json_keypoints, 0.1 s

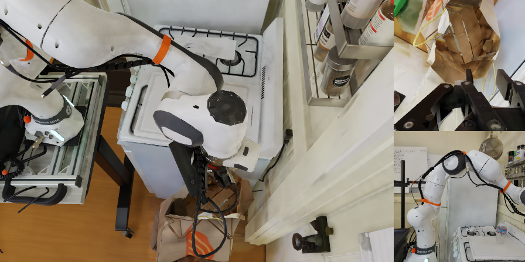R 574 -259 172, 0 -1 -100, -41 91 -1, 34. Camera 529 -504 909, -1 46 -89, 100 1 0
{"arm": {"points": [574.8, -257.9, 291.5, 585.3, -284.0, 171.8, 563.3, -234.7, 171.3]}}

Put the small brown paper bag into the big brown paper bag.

{"arm": {"points": [577.0, -260.8, 291.9, 588.3, -285.1, 171.8, 565.9, -235.4, 172.0]}}
